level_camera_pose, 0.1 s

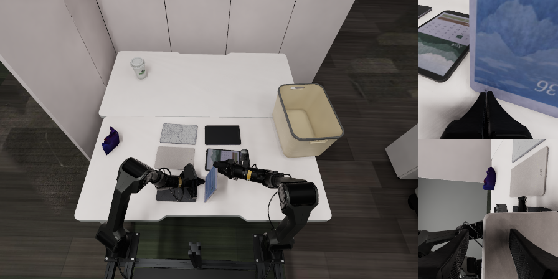R 56 907 443, -92 23 32, 24 97 -2, 49. L -11 1084 447, 81 54 23, 29 -2 -96, 2. Camera 1096, 2 84 54, 100 -2 0
R514727361408523532524597498049 L497771362581554523529498404002

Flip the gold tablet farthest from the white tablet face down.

R513725362409521535522598496046 L497771362580555523529498404002
